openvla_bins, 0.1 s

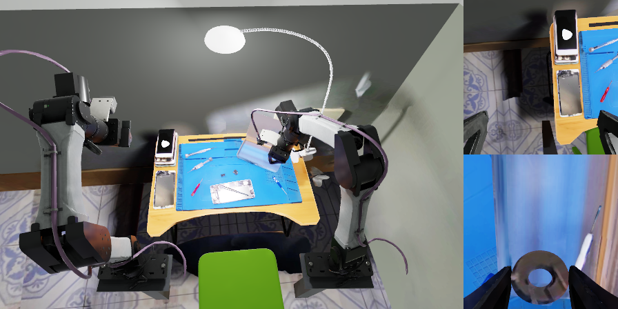R 159 8 1012, -27 48 83, 39 -74 55, 46. L -330 -44 742, -1 13 99, 100 -1 1, 90. Camera 891, 3 -56 -83

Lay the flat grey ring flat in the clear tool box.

128 128 128 128 128 128 116 128 128 128 128 128 128 255
